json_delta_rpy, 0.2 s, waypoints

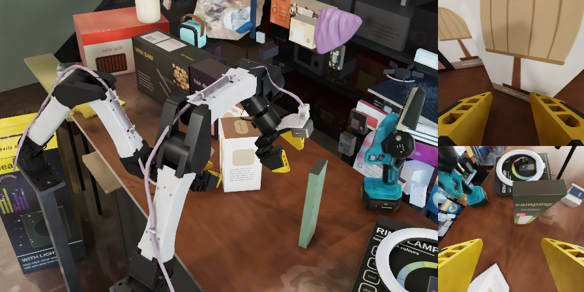R 434 -302 219, 28 -57 -77, -92 -39 -5, 90. L 387 -57 40, 93 -18 -33, -19 -98 -1, 57. Camera -256 -856 884, 52 62 -59, 77 -64 0

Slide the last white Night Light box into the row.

{"right": {"position": {"x": -18.3, "y": -20.0, "z": 17.5}, "rotation": {"roll": -3.9, "pitch": 0.0, "yaw": -1.5}, "grip": 0.96}, "left": {"position": {"x": -0.2, "y": -0.2, "z": 0.0}, "rotation": {"roll": -0.1, "pitch": 0.0, "yaw": 0.1}, "grip": 0.60}}
